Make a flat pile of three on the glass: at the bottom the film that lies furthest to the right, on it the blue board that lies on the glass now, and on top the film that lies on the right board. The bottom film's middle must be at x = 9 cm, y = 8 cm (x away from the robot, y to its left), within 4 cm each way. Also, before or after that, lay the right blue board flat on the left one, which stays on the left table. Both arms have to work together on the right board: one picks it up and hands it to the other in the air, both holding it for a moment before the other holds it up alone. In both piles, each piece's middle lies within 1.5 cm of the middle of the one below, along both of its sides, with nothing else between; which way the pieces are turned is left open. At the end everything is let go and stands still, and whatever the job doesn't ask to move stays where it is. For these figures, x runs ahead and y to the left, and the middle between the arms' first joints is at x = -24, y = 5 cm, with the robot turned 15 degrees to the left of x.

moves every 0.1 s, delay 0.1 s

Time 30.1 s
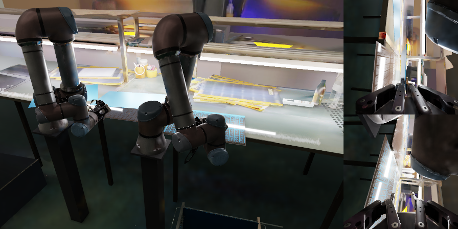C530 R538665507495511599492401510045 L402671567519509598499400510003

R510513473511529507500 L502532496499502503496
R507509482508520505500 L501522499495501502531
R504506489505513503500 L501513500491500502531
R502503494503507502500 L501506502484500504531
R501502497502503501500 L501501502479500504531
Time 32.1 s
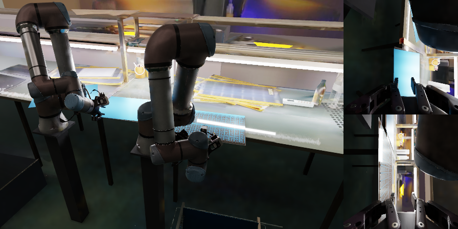C530 R541669499524500597500400500045 L400672555517559579513419557035

hold
hold
hold
hold
R500512500 L501497499499496498510
R500525500 L501493499498493497510
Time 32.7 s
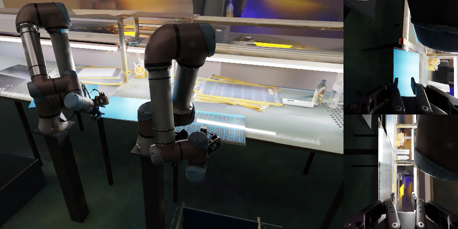C530 R541669499524500597500400500045 L400672554517559579512419557035

R500543501 L502486500496487495510
R501556502 L503481501495481494510
R503554512 L504475503493476492505
R505548521 L505471505492472491500
R506533527 L505468507491469490500
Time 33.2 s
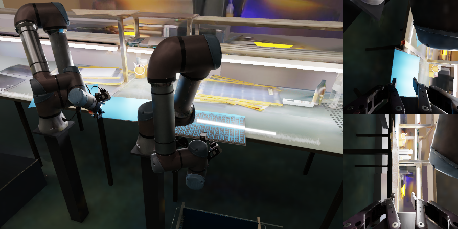C530 R541681500524500597500400500045 L400667554509562578499422562044

R507520530 L505467509491468490500
R505511523500500500460 L505467511491467490500
R504505516500500500460 L505467513491466490500
R502503509500500500460 L505468516490466489500
R501501505 L505468518490466489500
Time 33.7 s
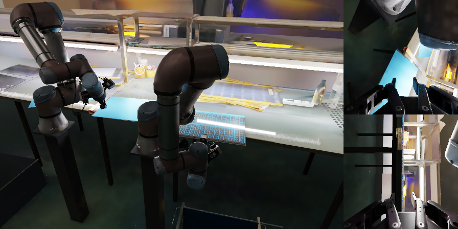C530 R543687507524500597500400500038 L402657557490569572470429564045

R500501503500500500470 L504469520490466489500
R500500502500500500483 L504469521490466489500
R500488501500500500495 L504469523491467489500
R500476500500500500495 L504469525491467489500
R500459501 L504470526491467489500
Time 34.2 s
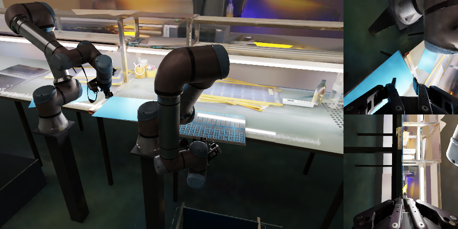C530 R543687508524500597500400500003 L403648562476578558441441555045

R500446501 L504470528490466489500
R496442517500493499500 L504470530490466489500
R491442532499487499497 L504471531490466489500
R483460557498476498497 L504471533490466490500
R475478576497467497497 L504472534490467490500
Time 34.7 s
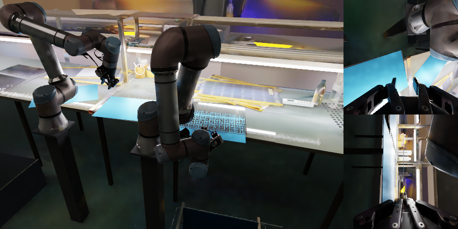C530 R542672511519501598500400501003 L404639571468586539419454536045

R460491587496462497497 L504472535490467489500
R447498590495459497497 L504473536490467489500
R432499586495459497497 L504473538491466489500
R421498581495460497497 L504473539491466489500
R412496574496461497497 L504473541491466489500
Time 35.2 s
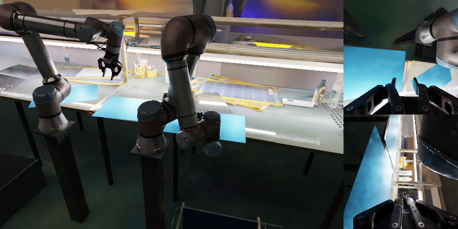C530 R530668536481505598496400504003 L406630581468593518406466509045

R407494568496462497497 L504474542490466489500
R405495565496460497497 L504475541490468490500
R405495564495459497497 L504476540491469490500
R410497563495457497497 L503480535492474492500
R414498562495455497497 L502484530494478493500
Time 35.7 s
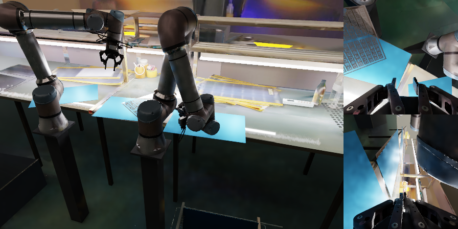C530 R500667560440511579490401506003 L407622594477597497406477476045

R422500560495454496497 L502489521496485495500
R428502559495454496497 L501494513498491497500
R435503557495455497497 L501497508499495498500
R440504555495455497497 L501499504
R450505548496461497497 L500500502
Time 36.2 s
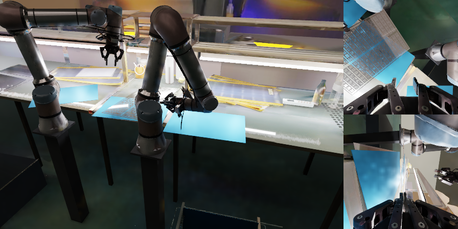C530 R480667576413517546484401505003 L407619598481598491408479466045

R459505541496467498497
R472504528497477498497
R482502518498486499497
R490501510499492500497
R495501505499496500497
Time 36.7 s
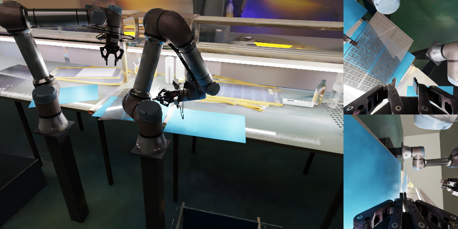C530 R469668586403520516480402503003 L407619599482598491408480465045

R498501502
hold
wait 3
R501506502
R502511503
R502515504
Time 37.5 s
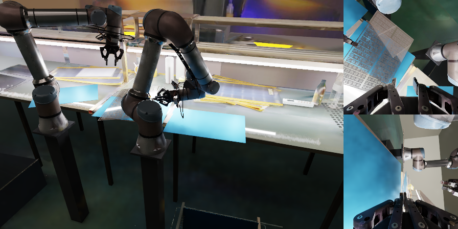C530 R468669587403520513480402503003 L407619599482598491409480465045

R503518505
R501514504500500495532
R500511503499500490532
R498509502498500482532
R497508501497500476532
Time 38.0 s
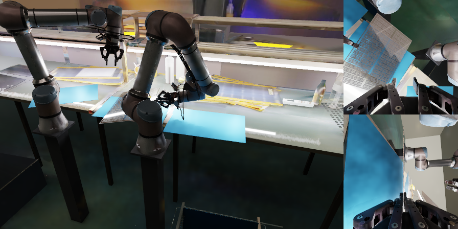C530 R469674589404525513475403504016 L407619599482598491409480465045

R497514501497500471519
R498519501496500468505
R511519499497501473500
R523516498498501477500
R537500488500504486510
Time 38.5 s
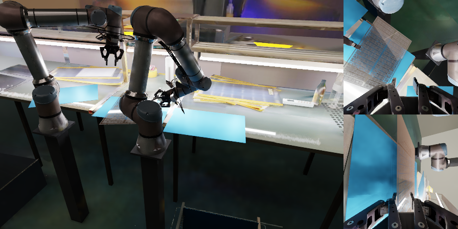C530 R469678588415552511449415507035 L407619599482598491409480465045

R547485478501507493510
R554466464504512500510
R557452452505515504510
R561449442508520507500
R564451434509524509500
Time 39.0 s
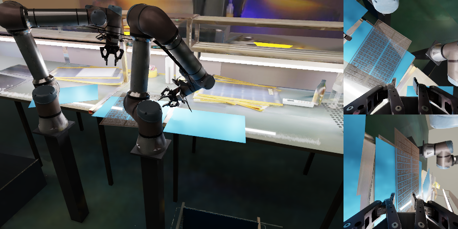C530 R483672581419555519446417510045 L407619599482598491409480465045

R567460429511528511500
R570469425512530512500
R572479423513532512500
R573487422514534513500
R574494420514535513500
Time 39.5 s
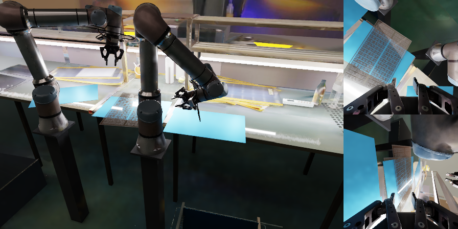C530 R504661560423543547459410515045 L407619599482598491409480465045

R574499419514535514500
R574504418514536513500
R573507416514536513500
R571512415514536513500
R569515413514536514500
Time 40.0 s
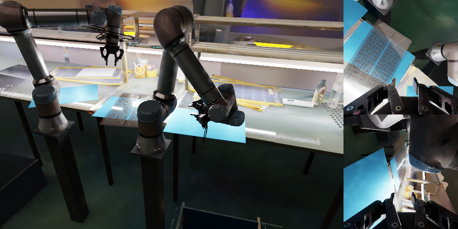C530 R527661536442524578478403513045 L407619599482598491409480465045

R566518413514535513500
R563521414514534513500
R553520425512530511500
R544519435510525510500
R530514455507517507500
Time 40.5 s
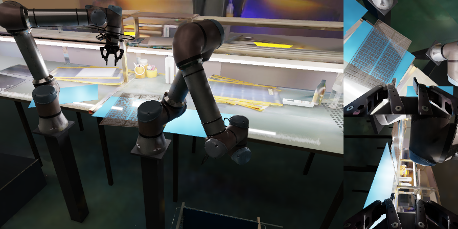C530 R546666511471505596495400504045 L407619599482598491409480465045

R518509472504511504500
R510505484502506502500
R505502492501503501500
R502501496
R501500498
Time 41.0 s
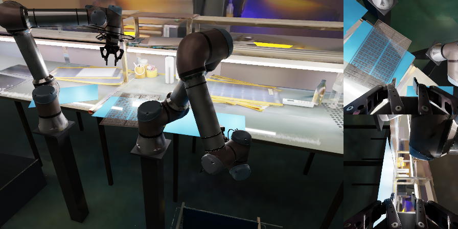C530 R552669502482500598500400500045 L407619599482598491409480465045

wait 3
R500512500
R500525500
R500543501
R500557502
R502554512
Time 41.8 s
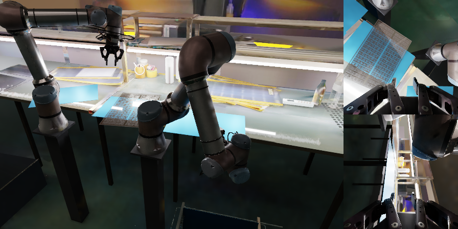C530 R552676502483500598500400500045 L407619599482598491409480465045

R505548521
R507533529
R508520534
R507511533
R507505530
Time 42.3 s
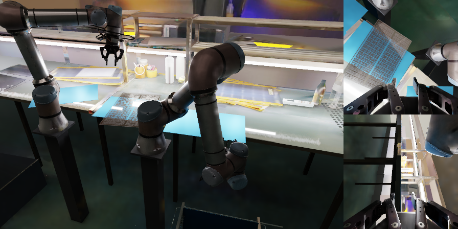C530 R554687508483500599500400500045 L407619599482598491409480465045

R505502522500500500460
R503501514500500500460
R501501508500500500460
R500500504
R500500503500500500469
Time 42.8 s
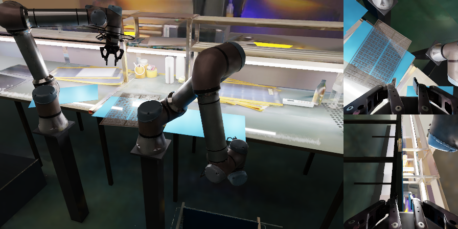C530 R555688513483500599500400500024 L407619599482598491409480465045

R500500502500500500483
R500488502500500500495 L493501504496496501500
R500476501501500500495 L485502509493493502500
R497459505 L471504516486485503500
R494446508502499500500 L459507523480479504500
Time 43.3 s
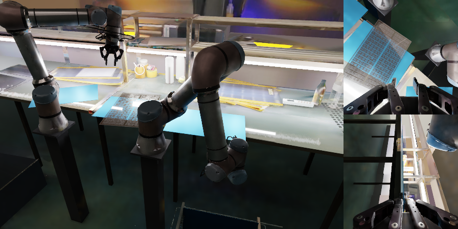C530 R555685514483499599501400499004 L405619600481597487410478462045

R479446526502496500500 L451509527475474505500
R466450542502494500496 L446511530472470505500
R451462560502492500496 L445512530470468505500
R441473572501490500496 L446514530469467505500
R433481578501488500497 L449515529468466505500
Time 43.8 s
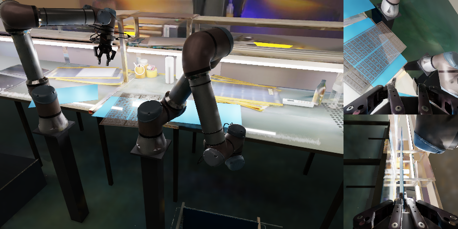C530 R547670525478497597501400497004 L390622609485588456425460447045

R429486581500487500496 L451517529468466506500
R423487579500484500497 L455519528468466506500
R418488576500482500497 L458520527468466506500
R411487568500477500497 L462522525468466506500
R406486560500473500496 L465524524469466505500
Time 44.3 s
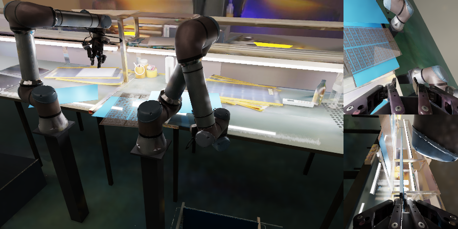C530 R527666547464497593502400497004 L378627616498570429446440441045

R399485548500468500496 L468526522469466505500
R395484537500464500496 L471528522469466505500
R391483529500461500497 L475530520468466506500
R389483523500460500496 L478531519468466506500
R390485524500462500496 L482533518468466506500
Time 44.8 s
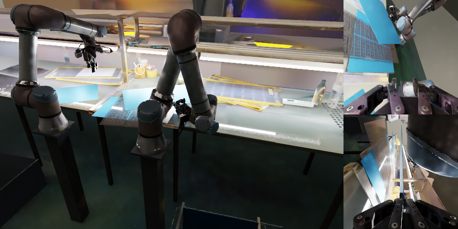C530 R494661562432497574502400498004 L368636623526542413473417451045

R391487527500465500496 L484535517468466506500
R393489534500469500497 L488537516468466506500
R395491539500473500497 L490539514468466506500
R397493545500477500496 L494540512468467506500
R399494549501480500496 L497541511469467506500
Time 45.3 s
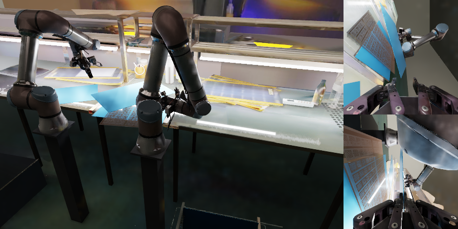C530 R465658571413497549503400499004 L364645628552519417490404472045

R403496553501483500496 L499537509473472505500
R406497555500485500496 L500533507477476504500
R419499549500488500496 L500523505484483503500
R431499543500491499496 L500515503490489502500
R452500530500494500497 L500509501494494501500
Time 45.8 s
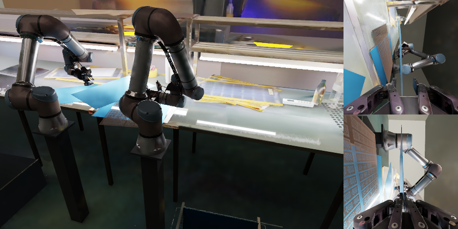C530 R435657589405497532503400500004 L364656631574501433500400497045

R469500519500497500497 L500505500497497500500
R483500510 L499503500
R492500504
R496500502
hold
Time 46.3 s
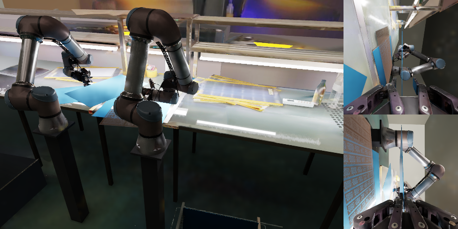C530 R428657593404497529503400500004 L364657631575500434500400500045

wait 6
L508501494
L515502488
L523502482499500500500
L528501477
L529500476
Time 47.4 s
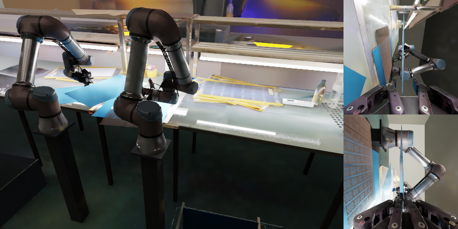C530 R428657593404497529503400500004 L366658629576499435500400501045

L529500475
L526499477
L524499480
L517499485500501499460
L511499490500501499460
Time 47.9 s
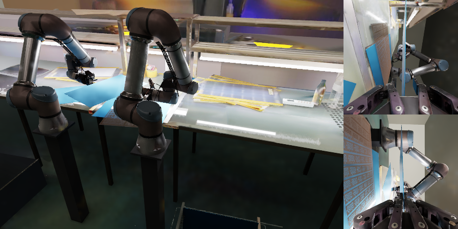C530 R428657593404497529503400500004 L374658622576499435500400502045

L507499494500500499460
L504499497
L502499498501500500464
L501499499501500500479
L501499499501500500494
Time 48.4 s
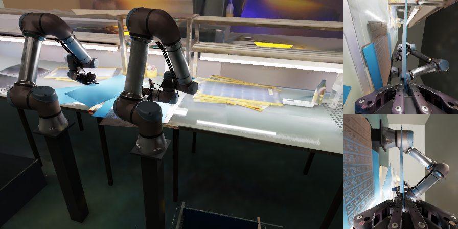C530 R428657593404497529503400500004 L376658620576498435499400502005

L501499499501501500494
L501499499
L501499499
L501499499
L501499499
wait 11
R500500500500500500540
R500500500500500500540
